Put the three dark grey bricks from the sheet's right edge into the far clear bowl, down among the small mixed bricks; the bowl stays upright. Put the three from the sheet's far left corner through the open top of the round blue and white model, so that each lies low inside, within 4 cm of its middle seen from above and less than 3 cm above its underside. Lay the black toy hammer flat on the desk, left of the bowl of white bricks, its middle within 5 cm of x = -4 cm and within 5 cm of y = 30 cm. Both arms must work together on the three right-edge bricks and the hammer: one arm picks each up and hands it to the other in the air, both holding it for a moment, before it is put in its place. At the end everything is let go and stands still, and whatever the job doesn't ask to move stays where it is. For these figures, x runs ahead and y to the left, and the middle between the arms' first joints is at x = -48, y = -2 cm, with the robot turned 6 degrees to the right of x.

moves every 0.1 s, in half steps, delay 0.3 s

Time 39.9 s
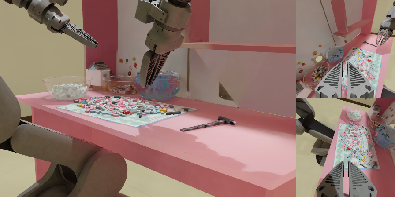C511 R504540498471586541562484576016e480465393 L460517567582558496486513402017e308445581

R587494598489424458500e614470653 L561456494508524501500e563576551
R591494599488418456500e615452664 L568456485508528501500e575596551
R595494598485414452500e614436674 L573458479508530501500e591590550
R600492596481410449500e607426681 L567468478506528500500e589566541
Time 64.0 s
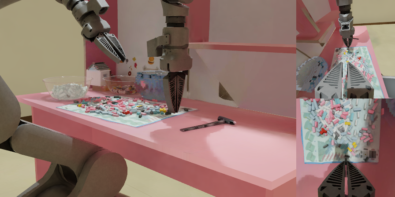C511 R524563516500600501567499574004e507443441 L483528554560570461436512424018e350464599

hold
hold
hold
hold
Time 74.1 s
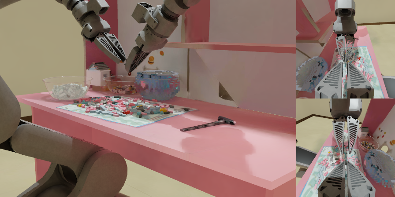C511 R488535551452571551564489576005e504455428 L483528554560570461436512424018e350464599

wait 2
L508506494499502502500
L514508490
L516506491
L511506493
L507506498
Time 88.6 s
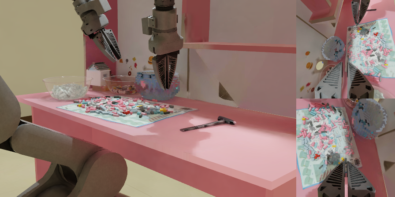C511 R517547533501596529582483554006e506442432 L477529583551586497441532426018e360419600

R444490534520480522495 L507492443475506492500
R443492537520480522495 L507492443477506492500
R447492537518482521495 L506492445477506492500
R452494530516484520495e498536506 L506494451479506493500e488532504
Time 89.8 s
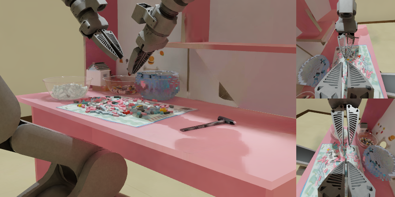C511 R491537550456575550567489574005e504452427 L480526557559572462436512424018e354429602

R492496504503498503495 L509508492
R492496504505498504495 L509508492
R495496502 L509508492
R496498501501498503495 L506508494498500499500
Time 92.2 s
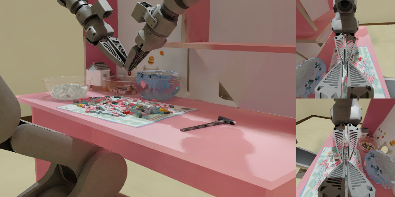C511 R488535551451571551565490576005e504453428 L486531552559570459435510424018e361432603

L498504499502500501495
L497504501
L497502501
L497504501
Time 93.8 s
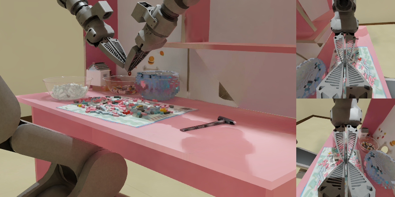C511 R488535551451571551565490576005e504453428 L486532552559570460435511424006e361433603

R500500500500500500514
hold
hold
hold
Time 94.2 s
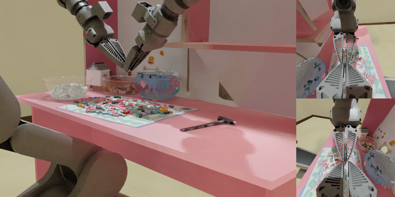C511 R488535551451571551565490576017e504453428 L486532552559570460435511424006e361433603

hold
R507492492 L497496501
R513482486 L495492502
R517484487501496496500 L489484507504498501500
R516492491500492494500 L484480509509498503500
R524502487498482487500 L480478527515494505500
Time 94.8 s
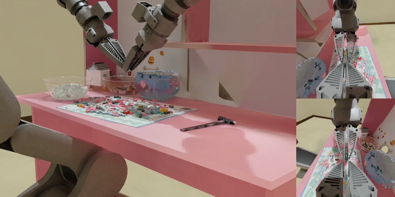C511 R488534550451571551564490576019e504453428 L485532552559570460436511424006e360432603

R529506483498476480500 L477478543521492507500
R529506483499474478500 L480488559525492507500
R530506481498472480500 L485498567527494507500
R529504483498472480500 L486506571526494509500
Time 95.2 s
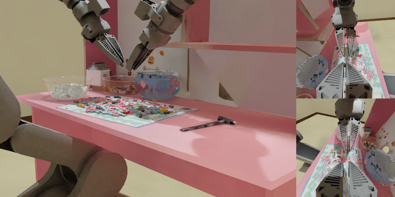C511 R491534546451574546557488581019e504452429 L482529556558575467437515424006e358429602

R529506483498472480500 L485508569525494508500e507494498
R530506481498472480500 L485508567525494508500e508498501
R532506481498474480500 L482514564525492508500
R532506481498474480500 L482516564526492509500
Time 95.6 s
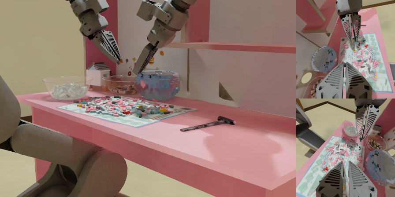C511 R496536542453581535539483591019e505451434 L478529570554582484440525424006e357424601

R530506481498472480500 L486510565526494509500
R530506481499472478500 L485510567525494508500
R529508483499472478500e503474522 L487508569525494508500
R527512482496472480500e504472525 L485508569526494509500
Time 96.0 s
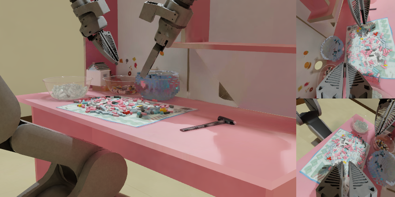C511 R502538537458587525519481596019e506450439 L475531584550587502443535426006e360423601

R531512483496472480500 L487508569526494509500
R529514484498474480500 L490512566525494508500
R529520478496474480500 L493516563523494508500
R526520479496472480500 L504538550513496505500
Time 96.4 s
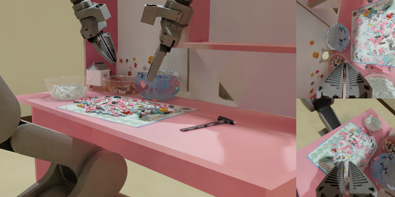C511 R507541533466592516498482598019e507447443 L472533598544588520443544430006e365422601

R524518481498472480500e501474515 L515558537505498504500
R524518481498474482500e500472513 L524566527e539520497
R528508486498474480500 L526568522
R518506491498482487500 L523542512
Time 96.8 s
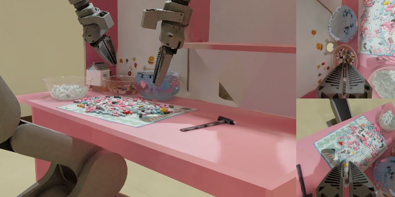C511 R512545529476597509478485596019e507446446 L472537611539586533444551434006e371423600

R515512486498482489500 L520544509
R524516481497476484500 L523554514
R524520479496474482500 L517554512
R524518481496474482500e500486500 L513542505
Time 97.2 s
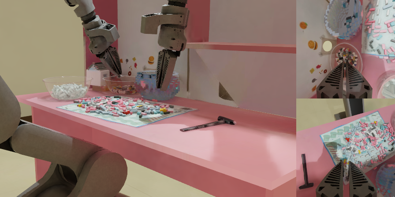C511 R515547527485599505462490592019e507442447 L476548617539586533444551434006e377427600

R518534483497478484500e500496500 L511530499
R516546491499482489500 L508522496
R507550492499492496500 L504514493500502500514
R501548492 L503508492500502500514
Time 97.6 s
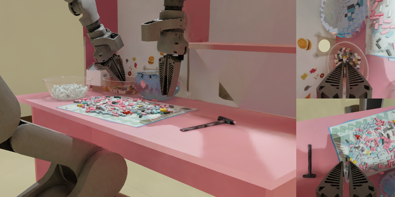C511 R520552523496600501446497584019e507442448 L479555620539586533444551434006e381431599

R502530494 L497496490498502499510
R504516495 L492484487
R506506496 L486460480
R506506496 L477442475
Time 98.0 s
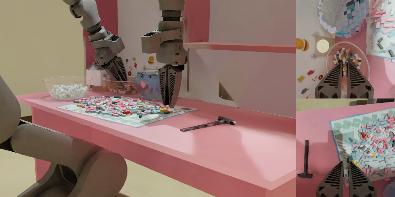C511 R520559522499600501442499581019e507444448 L480557620539586533444551434018e382432599

R506506496 L485448482
R506506496 L488452485
R503504497 L485454482
L487456483
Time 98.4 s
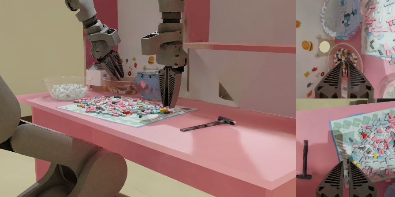C511 R520560522499600501442499581019e507445449 L476550616539586532444550434019e378428600

L489464488
L493470489
L496480492
L496484492e502478494
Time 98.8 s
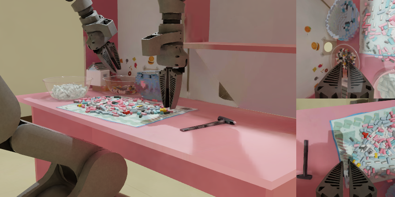C511 R521561522500600500442499581019e507445449 L474542613539586532444550434019e374424600

L494486492e503474492
L503480491
L505482491
L499488491
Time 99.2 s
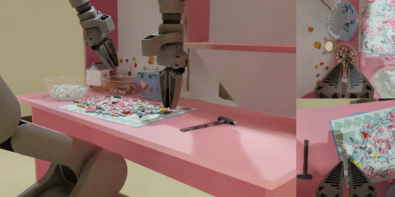C511 R521561522500600500442499581019e507445449 L471539612538586532444550434019e372421599

L496490492
L496490492e504480493
L498492493e507478492
L508490496
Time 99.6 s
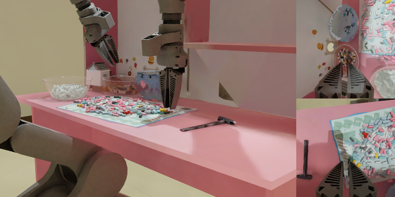C511 R521561522500600500442499581019e507445449 L472536611539586532444550434019e372418599

L505494498
L501500496
L502500494
L502502494
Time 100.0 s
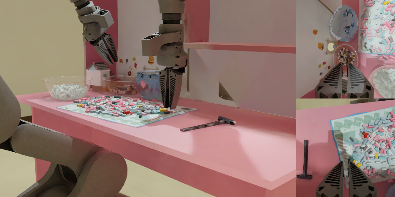C511 R521561522500600500442499581019e507445449 L471535611539586532444550434019e372415598

L501502496
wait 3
R500504500
R499508497
R499510497
R498508499
R500508500
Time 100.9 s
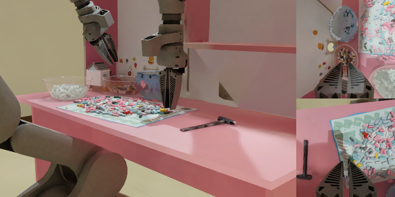C511 R521561522500600500442499581019e507445449 L471535611539586532444550434019e372415598

R500508500
R502506501
R502504501
hold
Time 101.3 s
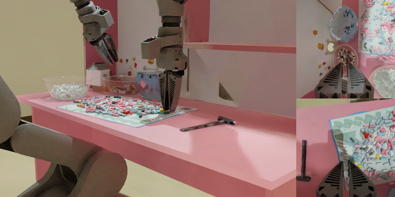C511 R521563522499600500442499581019e507446449 L471535611539586532444550434019e372415598

R502502501
R502504501
hold
R500504500
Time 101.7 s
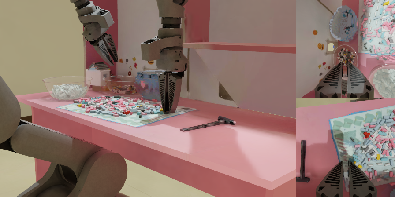C511 R521564522499600500442499581019e507446449 L471535611539586532444550434019e372415598

hold
R500500500
hold
R500498500
R500496500
R501494498
R501492498
R503492499
R502492501
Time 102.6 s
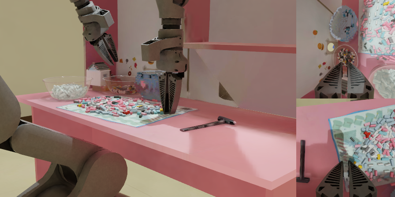C511 R521564522500600500442499581019e507447449 L471535611539586532444550434019e372415598

R500494500
R500494500
R500494500
R502496501
R501502498
R499506496
R501510492
R501512490
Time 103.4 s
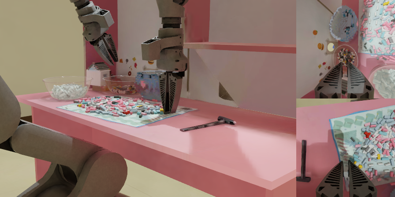C511 R521564521500600500442500581019e507446448 L471535611539586532444550434019e372415598

R502512488
R501510485
R502508482
R503504480
R502500482
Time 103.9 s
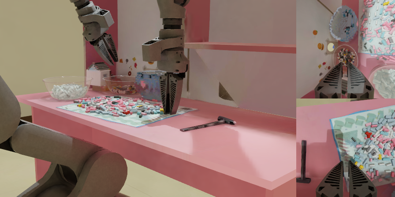C511 R521564520499600501442499581019e507446447 L471535611539586532444550434019e372415598

R504498482
R505496485
R505498491
R504500495
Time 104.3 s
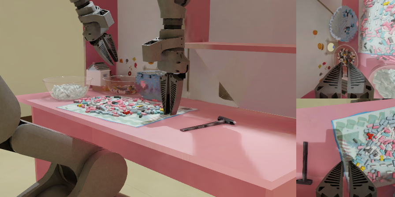C511 R521564518499600501442499581019e507446445 L471535611539586532444550434019e372415598

R503504497
R504504499
R500500500
hold
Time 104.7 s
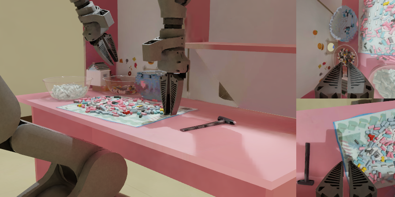C511 R521564517499600500442499581019e507446444 L471535611539586532444550434019e372415598

hold
R506500500
R506500500
R504500501
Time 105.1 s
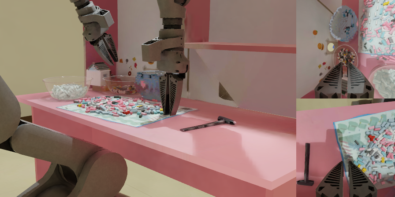C511 R521564517499600500441499581019e507446444 L471535611539586532444550434019e372415598

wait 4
R500494500
R500490500
R498488506500500500495
R496490511499500502495
R494492519
R493494521
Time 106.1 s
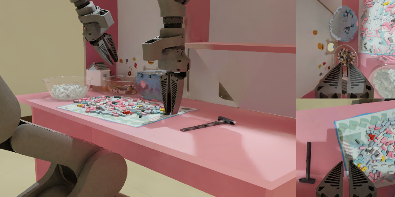C511 R522563517500600500442500581019e507446445 L471535611539586532444550434019e372415598

R489496520
R488500515
R489500513
R488500515
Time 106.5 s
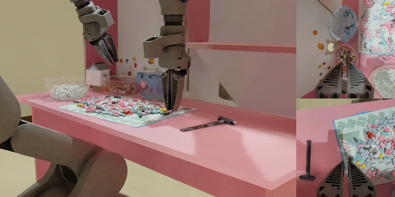C511 R523562519501600500442501581015e507445447 L471535611539586532444550434019e372415598

R488500515
R487500513
R487500506
R488500504
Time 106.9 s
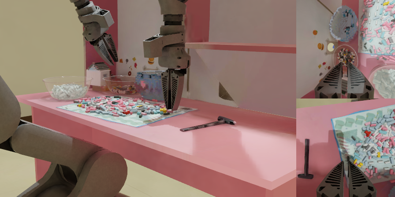C511 R523562521501600500442501581015e507445449 L471535611539586532444550434019e372415598

R488500504
R488500504
R488500504
R493500502
R496500501
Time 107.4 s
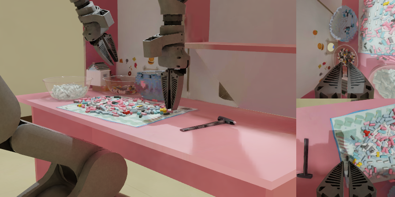C511 R522561522500600500442501581015e507445450 L471535611539586532444550434019e372415598

hold
hold
hold
R498508499
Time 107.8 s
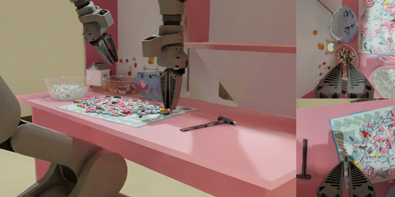C511 R521562523500600500442500581015e507446450 L471535611539586532444550434019e372415598

R496514499
R500516500
R504514501
R506510500
R506510500
R506508500
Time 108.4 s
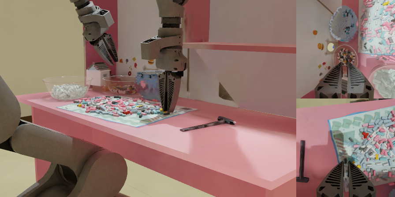C511 R520564522498600500442499581015e507446450 L471535611539586532444550434019e372415598

R506508500
R506504500501500496494
R506502502501500496494
R506502500
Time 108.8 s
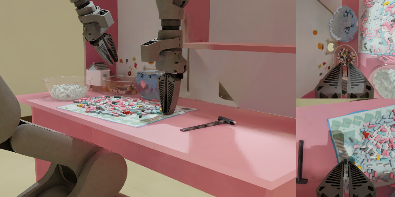C511 R520565522498600500442499581015e507447450 L471535611539586532444550434019e372415598

R508500501
R506500500
hold
hold
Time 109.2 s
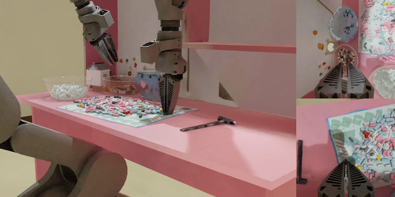C511 R520565523499600500442499581008e507447450 L471535611539586532444550434019e372415598

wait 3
R500494500
R500488500
R500484500
R496482499
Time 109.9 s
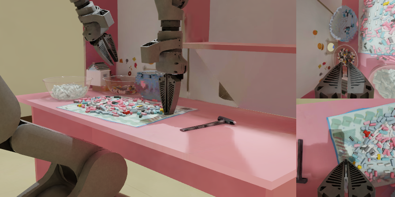C511 R521565523500600500441500581008e507447450 L471535611539586532444550434019e372415598

R494488498
R496496499
R494500498
R494500498
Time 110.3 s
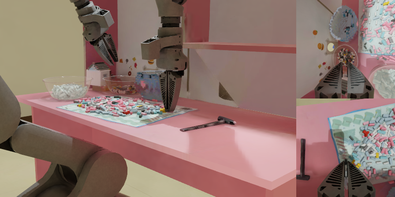C511 R521563523501600501441500581008e507446450 L471535611539586532444550434019e372415598

R494500498
R494500498
R496500499
hold
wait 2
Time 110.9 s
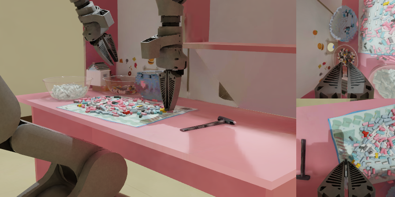C511 R521562523500600501442500581008e507446449 L471535611539586532444550434019e372415598

R502506494
R503512491
R506516489
R506516489
R504512493
R502510494
R501508496500500500505
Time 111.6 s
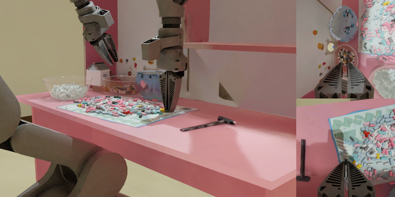C511 R521564522500600501442499581008e507446449 L471535611539586532444550434019e372415598

R501506496500500500505
R503506497500498500505
R503504497
R504504499
